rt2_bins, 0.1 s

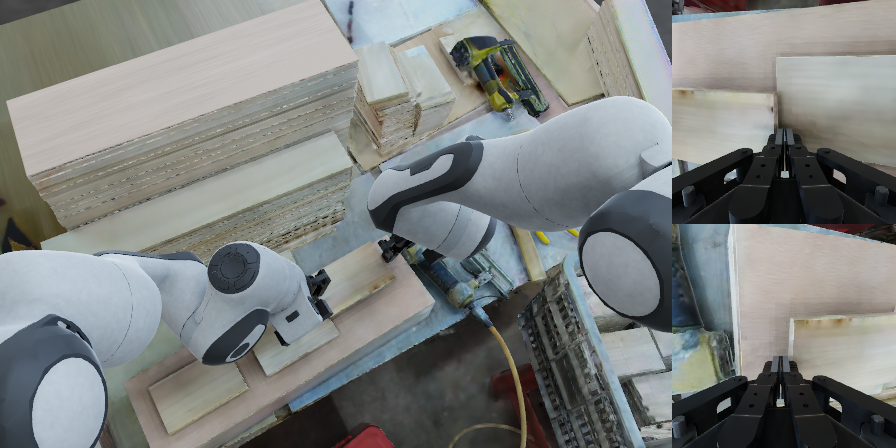R 560 -172 131, 3 35 -94, -31 90 32, 1. L 510 -1 130, 14 -31 -94, -25 91 -33, 1. Camera 156 48 1097, 45 -13 -88, -27 -96 0

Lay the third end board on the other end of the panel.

0 124 118 128 128 128 128 254 124 118 128 128 128 128 255
